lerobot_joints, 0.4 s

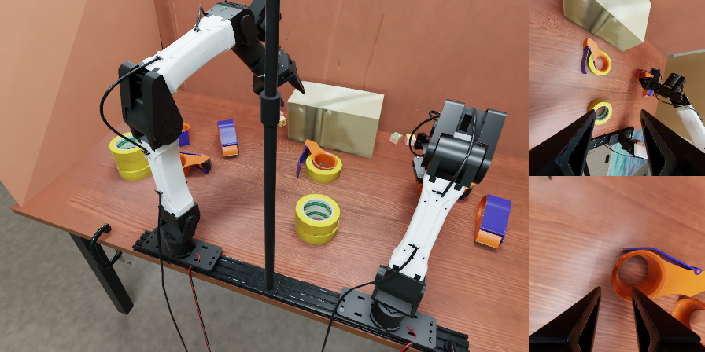R joints -8 113 78 -35 -2 -28, 436 -317 71, 35 -2 -94, 29 -95 13, 38. L joints -18 89 102 -70 22 -41, 328 78 332, 37 -52 -77, 16 -78 60, 58. Camera -396 -123 733, 70 26 -67, 35 -94 0
{"right_j1.pos": -8.0, "right_j2.pos": 113.0, "right_j3.pos": 78.4, "right_j4.pos": -35.4, "right_j5.pos": -2.1, "right_j6.pos": -27.6, "right_grip.pos": 38, "left_j1.pos": -17.6, "left_j2.pos": 88.9, "left_j3.pos": 101.9, "left_j4.pos": -70.0, "left_j5.pos": 22.2, "left_j6.pos": -40.8, "left_grip.pos": 58}

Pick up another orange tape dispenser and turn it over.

{"right_j1.pos": -6.6, "right_j2.pos": 121.3, "right_j3.pos": 82.3, "right_j4.pos": -31.5, "right_j5.pos": -2.2, "right_j6.pos": -25.1, "right_grip.pos": 37, "left_j1.pos": -17.6, "left_j2.pos": 88.9, "left_j3.pos": 101.9, "left_j4.pos": -70.0, "left_j5.pos": 22.2, "left_j6.pos": -40.8, "left_grip.pos": 57}
